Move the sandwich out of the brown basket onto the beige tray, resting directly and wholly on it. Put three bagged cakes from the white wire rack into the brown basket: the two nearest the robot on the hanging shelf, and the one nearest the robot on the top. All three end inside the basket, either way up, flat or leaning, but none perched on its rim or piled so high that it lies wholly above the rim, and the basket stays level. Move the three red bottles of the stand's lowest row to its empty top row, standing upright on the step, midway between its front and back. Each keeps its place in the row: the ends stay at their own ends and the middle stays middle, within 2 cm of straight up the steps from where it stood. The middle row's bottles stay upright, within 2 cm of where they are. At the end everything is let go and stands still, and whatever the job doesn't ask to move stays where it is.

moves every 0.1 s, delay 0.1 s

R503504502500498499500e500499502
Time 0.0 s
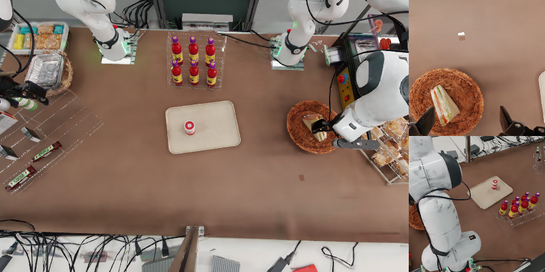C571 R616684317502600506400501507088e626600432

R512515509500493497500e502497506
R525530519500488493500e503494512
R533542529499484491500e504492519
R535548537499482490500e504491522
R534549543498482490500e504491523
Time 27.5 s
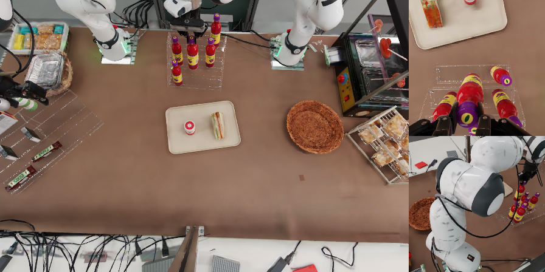C571 R488680420500600500400500509029e602597456

R501444505
R501443508
R501454520
R502465528
R502483534
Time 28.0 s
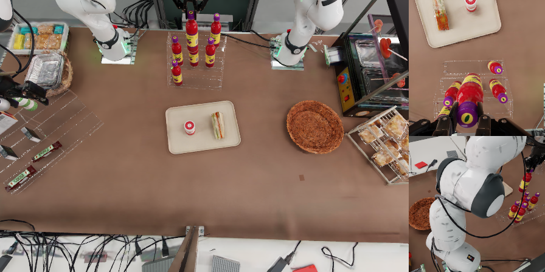C571 R489651425500600500400500509029e603597457

R503488533
R504495533
R504498535
R504501535
R503502534
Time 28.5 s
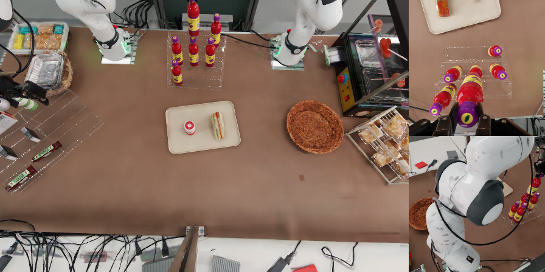C571 R490647442500600500400500509029e606595462

R503510530
R503517528
R502525520
R502528514
R501517506
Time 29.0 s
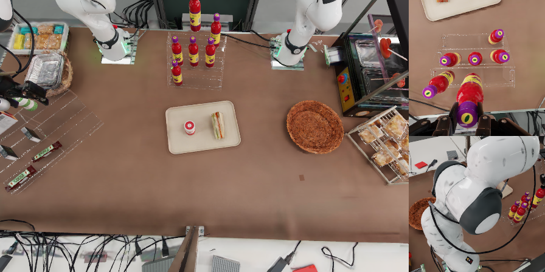C571 R491656455500600500400500509029e609594466

R501514503
R501513502
R501519502
R500513502
R500506502
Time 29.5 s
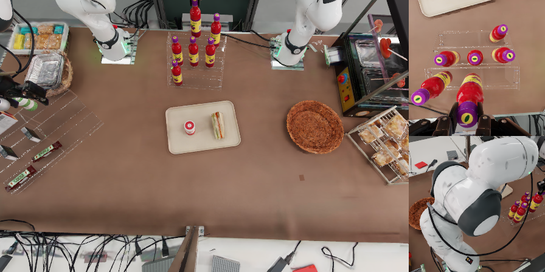C571 R492665456500600500400500509029e610594466

R501505502
R500508502
R500507502
R500505501
R500505501
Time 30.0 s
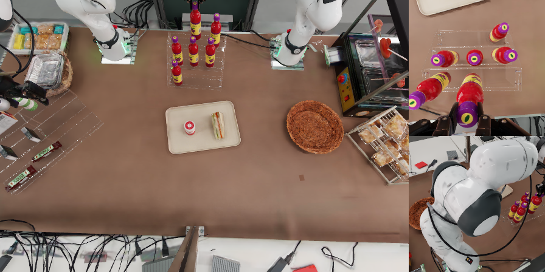C571 R492669456500600500400500509029e610594466

R500506501
R500504501
hold
R500498501
R500498501
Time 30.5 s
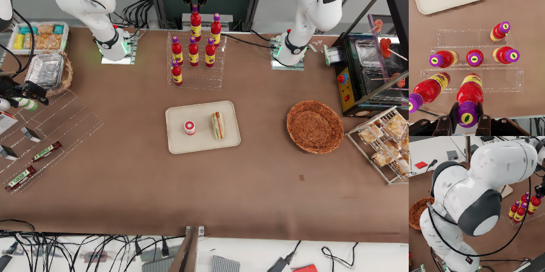C571 R492672456500600500400500509029e610594466

R500498501
R500498501
hold
R501508501
R501515500
R499516500
